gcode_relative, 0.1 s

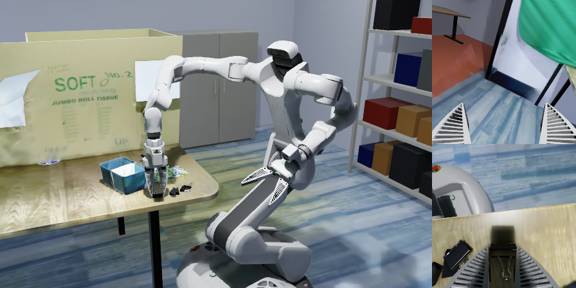R 363 -190 24, 4 9 -99, 93 -36 0, 39. L 212 266 156, 93 2 -38, 14 -94 30, 119. Base. Camera 1108 1216 816, -56 -75 -34, -80 60 0

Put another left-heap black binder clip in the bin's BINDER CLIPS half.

T1 G91 G1 X-0.2 Y-0.5 Z10.1 A0.0 B0.0 C0.0 S12.5
